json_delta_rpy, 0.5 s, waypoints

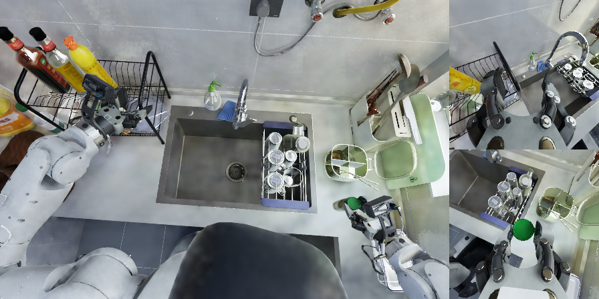R 362 -329 204, 66 49 -57, 59 -80 0, 44. L 437 370 364, 91 -26 -32, -27 -96 1, 74. Camera 185 38 931, 31 9 -95, 28 -96 0

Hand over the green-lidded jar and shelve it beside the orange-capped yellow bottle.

{"right": {"position": {"x": 49.5, "y": 177.8, "z": 72.5}, "rotation": {"roll": 0.0, "pitch": -0.1, "yaw": 18.6}, "grip": 0.00}, "left": {"position": {"x": -19.9, "y": -189.4, "z": -53.5}, "rotation": {"roll": 1.3, "pitch": 4.9, "yaw": -33.6}, "grip": 0.62}}
